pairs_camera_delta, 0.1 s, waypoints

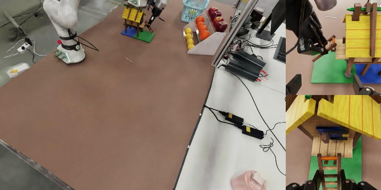R 53 -613 1345, -43 48 76, 31 -71 63, 35. L 87 -745 1372, -35 93 12, -91 -37 19, 89. Camera 862, 6 -57 -82

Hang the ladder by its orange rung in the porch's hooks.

R: position x=+0 y=+6 z=+10 rotation rx=-0.2 ry=+0.4 rz=-0.1 grip=-11 | L: position x=+1 y=+0 z=+1 rotation rx=+0.2 ry=-0.1 rz=-0.1 grip=+1
